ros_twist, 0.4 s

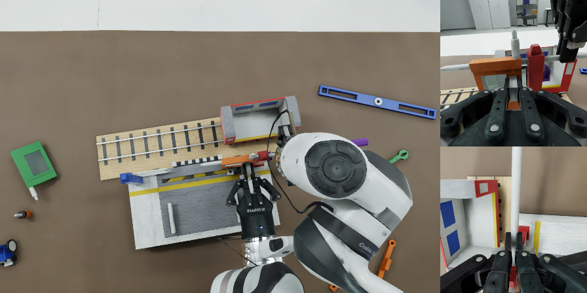R 544 -139 178, 18 -4 -98, -97 -17 -18, 7. L 511 -62 138, 96 11 -25, 10 -99 -7, 14. Camera 454 15 873, 15 -1 -99, 0 -100 1

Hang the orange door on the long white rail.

right_twist: {linear: {x: -0.001, y: 0.005, z: 0.003}, angular: {x: 0.00, y: 0.00, z: 0.01}}
right_gripper: {position: 0.020}
left_twist: {linear: {x: -0.001, y: -0.002, z: 0.000}, angular: {x: 0.04, y: 0.01, z: -0.02}}
left_gripper: {position: 0.000}
